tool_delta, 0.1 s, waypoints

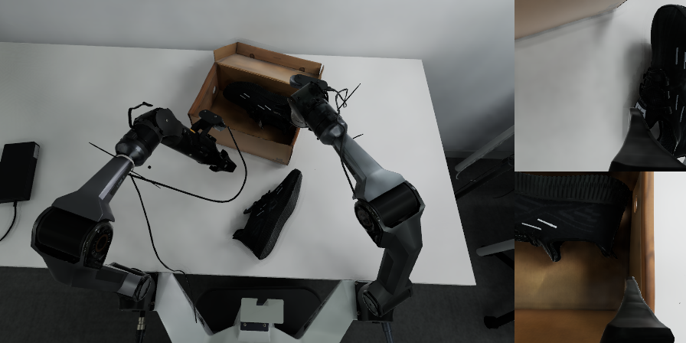R 132 714 473, 9 92 39, 95 3 -30, 43. L -67 712 342, 58 81 0, 62 -44 -65, 38. Camera 882, 2 91 41, 100 -2 0

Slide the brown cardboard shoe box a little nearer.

R500501500500500499500 L525468494511504497501
